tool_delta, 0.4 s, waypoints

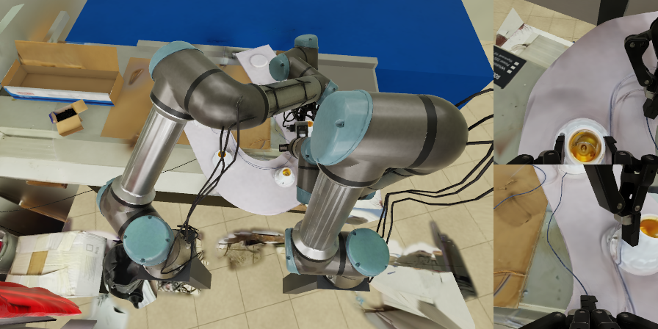R 196 917 551, -3 84 54, 100 0 6, 1. L 262 889 638, 17 89 -42, -92 0 -38, 44. Camera 942, 2 89 46, 100 -2 0

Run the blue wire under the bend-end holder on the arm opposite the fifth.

R501501498501500498499 L503500494500499500460
